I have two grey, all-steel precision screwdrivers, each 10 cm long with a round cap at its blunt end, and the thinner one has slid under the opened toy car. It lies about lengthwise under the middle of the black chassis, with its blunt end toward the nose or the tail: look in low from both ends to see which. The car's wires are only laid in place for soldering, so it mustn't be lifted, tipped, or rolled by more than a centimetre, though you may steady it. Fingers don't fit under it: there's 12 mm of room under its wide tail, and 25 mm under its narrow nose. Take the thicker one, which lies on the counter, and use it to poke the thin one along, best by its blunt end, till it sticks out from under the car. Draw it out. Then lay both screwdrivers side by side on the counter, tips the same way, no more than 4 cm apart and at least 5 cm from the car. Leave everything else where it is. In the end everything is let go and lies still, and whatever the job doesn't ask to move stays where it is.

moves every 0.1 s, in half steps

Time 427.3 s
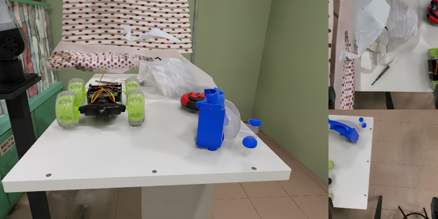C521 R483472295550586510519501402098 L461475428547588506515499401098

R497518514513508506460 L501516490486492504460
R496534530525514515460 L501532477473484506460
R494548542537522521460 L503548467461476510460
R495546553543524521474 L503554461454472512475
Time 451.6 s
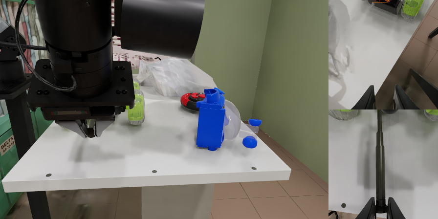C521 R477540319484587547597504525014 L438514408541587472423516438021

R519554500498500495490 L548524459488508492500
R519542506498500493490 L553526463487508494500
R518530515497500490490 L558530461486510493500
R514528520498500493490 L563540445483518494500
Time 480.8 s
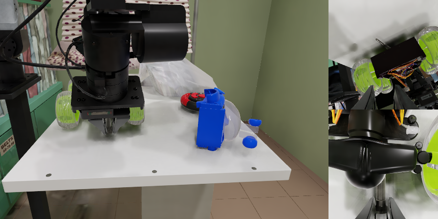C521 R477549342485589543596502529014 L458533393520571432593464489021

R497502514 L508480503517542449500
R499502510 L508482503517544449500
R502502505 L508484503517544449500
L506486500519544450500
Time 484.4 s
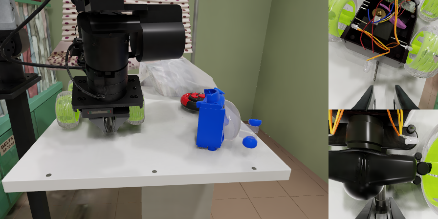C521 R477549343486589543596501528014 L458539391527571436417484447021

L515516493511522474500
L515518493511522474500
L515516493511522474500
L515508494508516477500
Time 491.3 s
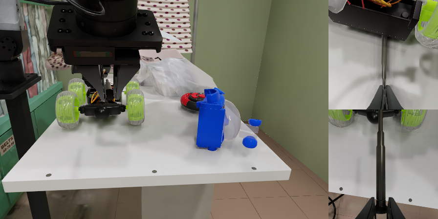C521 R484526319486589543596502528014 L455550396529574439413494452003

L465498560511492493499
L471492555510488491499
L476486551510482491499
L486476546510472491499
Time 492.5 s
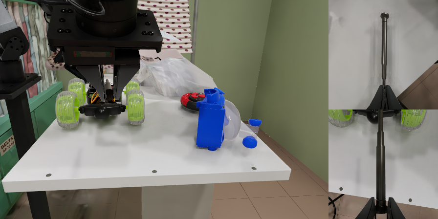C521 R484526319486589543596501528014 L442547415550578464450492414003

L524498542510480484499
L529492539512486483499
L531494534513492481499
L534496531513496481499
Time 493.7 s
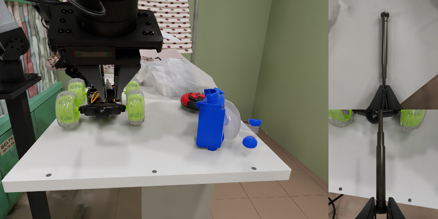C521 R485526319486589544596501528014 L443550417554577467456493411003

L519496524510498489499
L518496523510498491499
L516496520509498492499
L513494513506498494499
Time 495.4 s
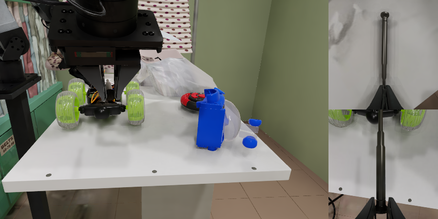C521 R485526319486589544596501528014 L445550420558576471457499410003

hold
hold
hold
hold
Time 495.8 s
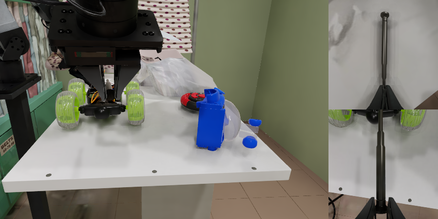C521 R485526319486589544596501528014 L446550420558576471456499410003

L501498503502500501527
L501498503502500501527
L501498503502500501518
hold
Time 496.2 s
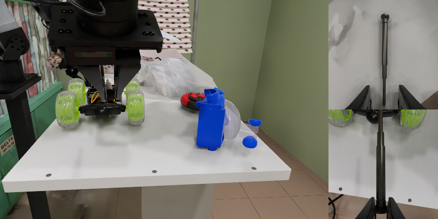C521 R485526319486589544596501528014 L446550420558576471456499410028

hold
hold
R494486525501494498490
R489472551499488496490
R486458573499484496490
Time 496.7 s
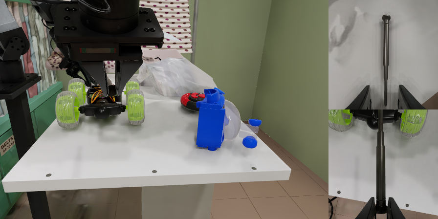C521 R484524324486589543594499533014 L446550420558576471456499410028

R485464556499490497490
R479466554498492499490 L499492502
R470468557497492501490 L499484502
R470462570498490499490 L499476502
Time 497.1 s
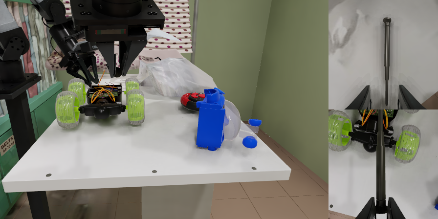C521 R484521335485589542591496541014 L446548420559576472456500410028

R471468554498494499490 L496484501
R472478552497494501490 L492476497
R471486555496494501490 L491464497
R472486571497492497490 L494448498
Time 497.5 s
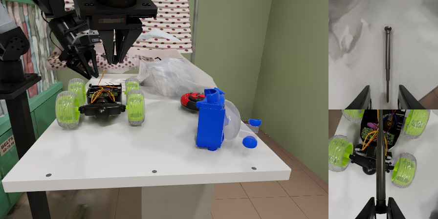C521 R480518345483589541588495548014 L447542421560575472456501410028

R477490555497494497490 L492462497
R486498554497494497490 L477462499500498506500
R494500561498494495490 L461458504501498511500
R494502578497492490490 L456440512507500511500
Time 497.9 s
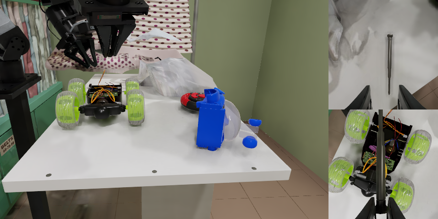C521 R475517356480589540584495554014 L445534423560576475459503409028

R494504561496494492490 L466458507505502510500
R495504558497494490490 L457462502504504512500
R498504561497494490490 L446462503505504516500
R498504575496492488490 L442444514510502514500
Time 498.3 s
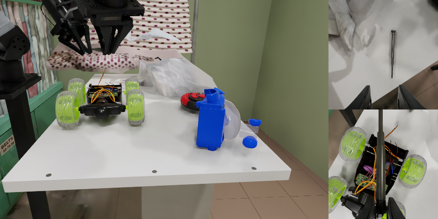C521 R472517366478590539580493560014 L441525426558579479460505409028

R498504561498494489490 L456458506509504511500
R496504560498494489490 L454462499506506513500
R500504563498494489490 L448460499506506515500
R501504578498492489490 L444442510507504515500
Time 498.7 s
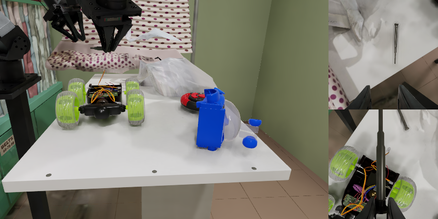C521 R470518378478590538575491566014 L435516430555582485461510409028

R498506561497494490490 L456458504506506513500
R493506559495492490490 L454462497504508514500
R495506559495492490490 L450462498501508515500
R494504574496490488490 L444446510506504515500
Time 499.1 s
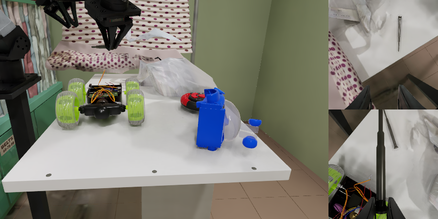C521 R468518390478590538569487571014 L429506433553584490461514409028

R490510549492494493490 L459464503502506511500
R486518546491492495490 L472490488496508511500
R490524547490492492490 L484510480492508510500
R491530563492488491490 L487510487493506508500
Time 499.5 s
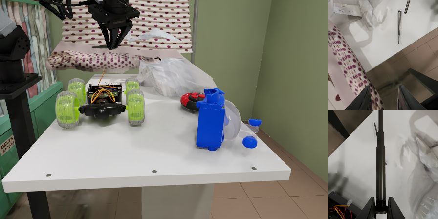C521 R466520401478590537564484575014 L426502433550586492459515410028

R490548560491484490490 L492508493494504504500
R488562555491482490490 L494508494494504504500
R496562537491484490490 L495506496
R503568528493482489490 L495504496
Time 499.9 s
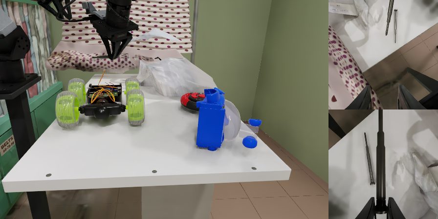C521 R464528412476591534557484581014 L425503433549587489457512410028

R509570529494480487490
R511566529496480486490
R510564527498484489490
R507558517497488490490
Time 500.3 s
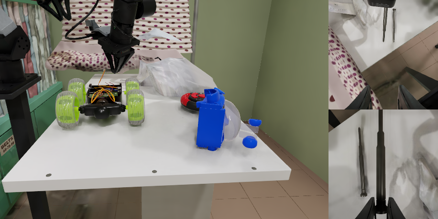C521 R464539415475592531550485585014 L425503432548587488457512410028

R511548517499492489490
R514532515502494488490
R512528515502496488490
R511528512501496490490
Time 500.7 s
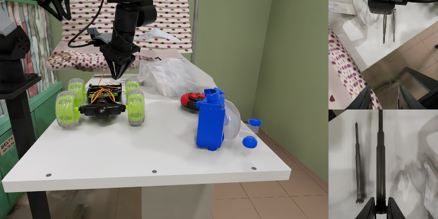C521 R464542417475592530548485586014 L425503432548587488457512410028

R509534510499496489490
R509540505497498490490
R507538504496498492490
R504540499496498492490
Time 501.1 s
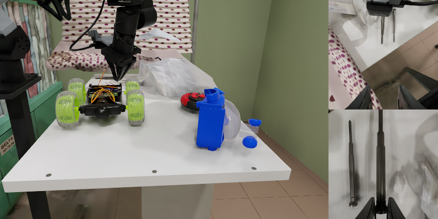C521 R465544418476592531547483586014 L425503432548587488457512410028

R503542499496498494490
R503542497496498494490
R504532499496498492490
R504528499496498492490
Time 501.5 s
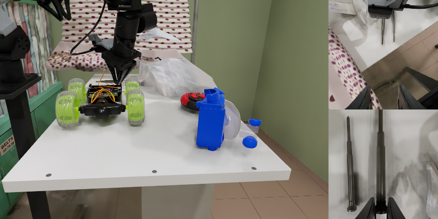C521 R465547418476592531547483586014 L425503432548587488457512410028

R503526497496498494490
R503526497496498494490
R503526497496498494490
R503526497496498494490
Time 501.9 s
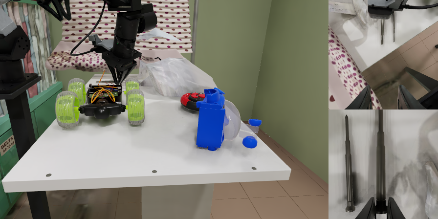C521 R465547418476592531547483587014 L425503432548587488457512410028

R501524496496498494490
R501518496
R502516494495500496490
R500512494495500496490
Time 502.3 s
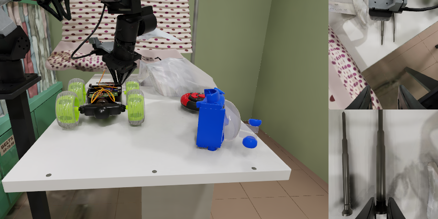C521 R465548419477592532546481587014 L425503432548587488457512410028

R500510494
R500510494
R500506494
R501506492
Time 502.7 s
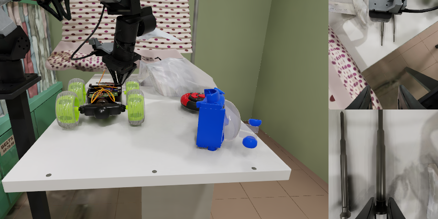C521 R465549419477592532546481587014 L425503432548587488457512410028

R501504492
R501504492
R500500494
R500498494
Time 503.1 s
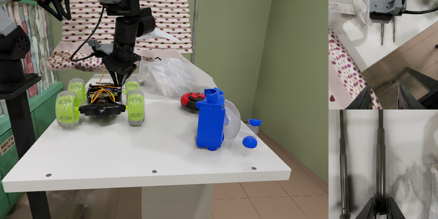C521 R465550419478592531546481587014 L425503432548587488457512410028

R500498494
R500498494
R500498494
R500498494
R499498496
R499498496
R499498496
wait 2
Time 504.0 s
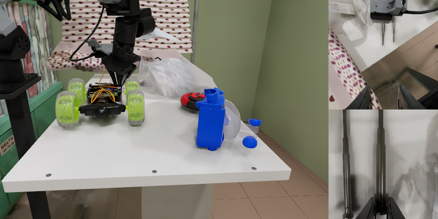C521 R465550418478593530546482587014 L425503432548587488457512410028

hold
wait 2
R501496503
R501496504
R501496504502500501514
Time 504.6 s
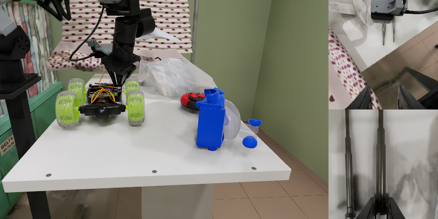C521 R465550417478593529546483587014 L425503432548587488457512410028

R501496504502500501509
R502496505502500501506
R499496510
R498494512506500502500
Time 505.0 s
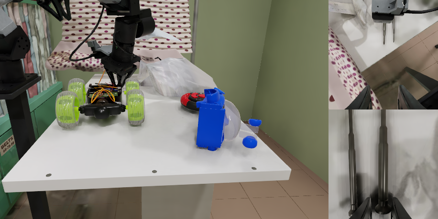C521 R465550417479594527546485588022 L425503432548587488457512410028

R500494513506500500500
R501494511506500500500
R501496511506500502500
R501494511506500502500
R501482511506500500500
R499468510506500500500
R501436509506500500500
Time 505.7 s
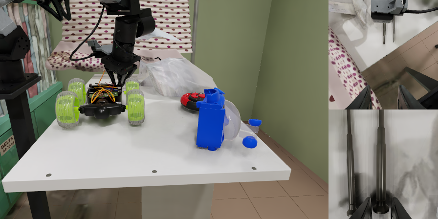C521 R465549417479594529546484587022 L425503432548587488457512410028

R502406505506500500500
R498388487506498500500
R489394465501498503500
R483396427491498508500
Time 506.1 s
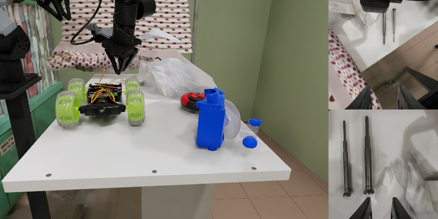C521 R466538418480593531545480587022 L425503432548587488457512410028

R486366404494500506500
R491374421
R488368411
R482378403
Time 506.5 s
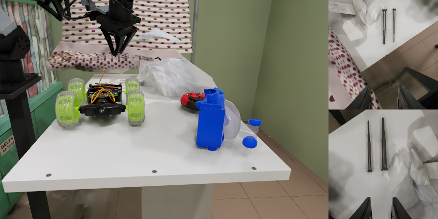C521 R466523408480593531546482587022 L425503432548587488457512410028

R479416419
R485436446
R489460471
R484476478
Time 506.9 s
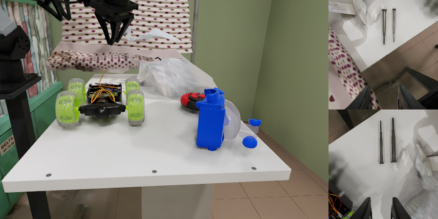C521 R466516402480593530546482587022 L425503432548587488457512410028

R486478480
R486476480
R489474483
R493472489
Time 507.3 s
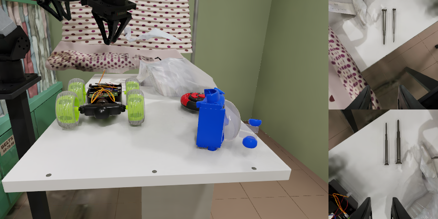C521 R464515400478593529545483587022 L425503432548587488457512410028

R498480495
R501494498
R502504501
R502506501
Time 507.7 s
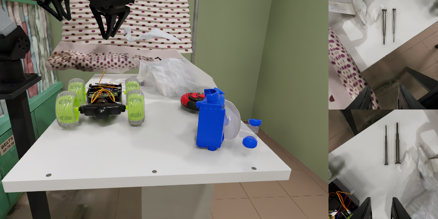C521 R464513399478593530545482587022 L425503432548587488457512410028

R502506501
R502506501
R503504503
R503504503
R503504503
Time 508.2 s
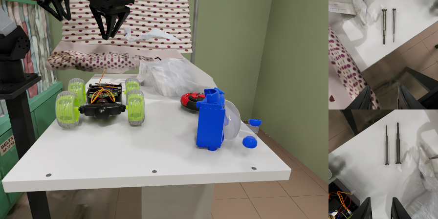C521 R464513399478593530546483587022 L425503432548587488457512410028

R503502503
R501502503
R501502503
R501504503
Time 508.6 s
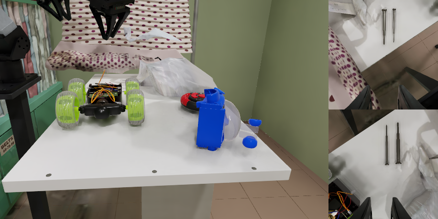C521 R464513399478593530546483587022 L425503432548587488457512410028

R501502503
R501502503
R501502503
hold
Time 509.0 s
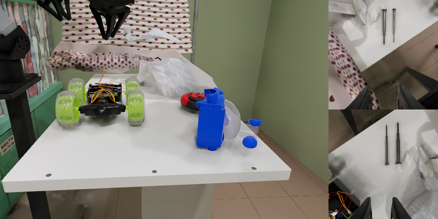C521 R464513399478593530546483587022 L425503432548587488457512410028

done
